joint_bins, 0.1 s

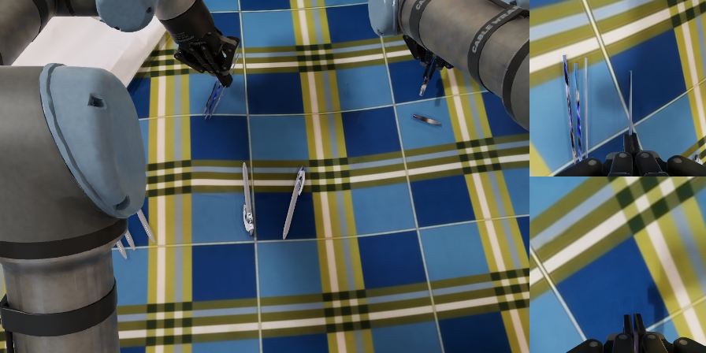R joints -84 -124 -86 -60 90 33, 689 -374 38, 0 0 -100, -47 -88 0, 6. L joints -95 -132 -72 -75 66 20, 681 2 60, -17 -40 -90, -36 -83 44, 1. Camera 2 -2 844, 51 -5 -86, -9 -100 1

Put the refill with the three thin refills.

128 127 127 129 128 128 0 123 127 127 134 139 123 0
